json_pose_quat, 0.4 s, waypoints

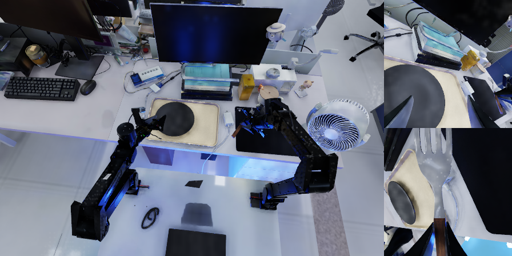R 316 -175 113, 29 51 -81, -42 -69 -59, 13. L 278 207 174, 85 -50 -18, -30 -73 62, 65. Camera -175 32 959, 47 3 -88, 10 -99 2
{"right": {"position": [0.316, -0.175, 0.113], "rotation": [0.298, -0.917, 0.253, -0.076], "gripper": 0.013}, "left": {"position": [0.278, 0.207, 0.174], "rotation": [0.364, 0.767, 0.056, 0.525], "gripper": 0.065}}

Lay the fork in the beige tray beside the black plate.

{"right": {"position": [0.323, -0.100, 0.157], "rotation": [0.604, -0.779, 0.157, -0.053], "gripper": 0.000}, "left": {"position": [0.296, 0.117, 0.203], "rotation": [0.622, 0.726, 0.060, 0.285], "gripper": 0.053}}
